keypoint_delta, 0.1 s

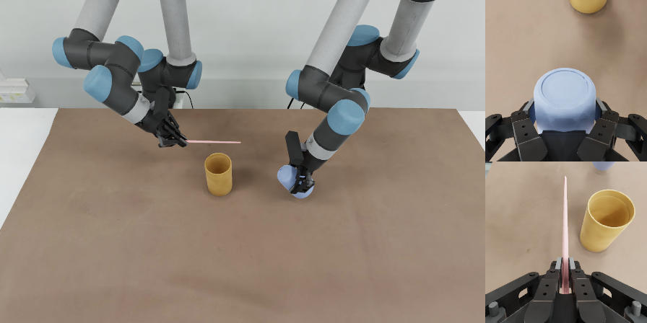R -174 723 597, 58 81 4, 7 1 -100, 7. L 156 784 498, -32 95 -2, -7 0 100, 65. Camera 870, 1 81 58, 100 -1 0

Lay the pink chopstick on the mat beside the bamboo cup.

R503519509502500491501500505 L500510509458478456452478536
